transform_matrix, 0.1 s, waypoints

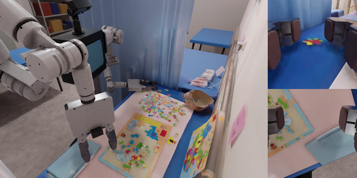R 368 -448 225, 2 -2 -100, -69 -73 0, 101. L 417 468 26, 89 44 -7, 44 -90 -3, 52. Camera 635 -750 812, -29 77 -56, 94 35 0
right matrix: 0.727 -0.686 0.023 0.368 -0.686 -0.728 -0.018 -0.448 0.029 -0.003 -1.000 0.225; gripper: 0.101
left matrix: 0.080 0.440 0.894 0.417 0.002 -0.897 0.442 0.468 0.997 -0.034 -0.072 0.026; gripper: 0.052

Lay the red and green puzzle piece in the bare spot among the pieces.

right matrix: 0.727 -0.686 0.023 0.365 -0.686 -0.728 -0.018 -0.448 0.029 -0.003 -1.000 0.224
left matrix: 0.083 0.440 0.894 0.417 0.012 -0.898 0.441 0.468 0.996 -0.025 -0.080 0.016
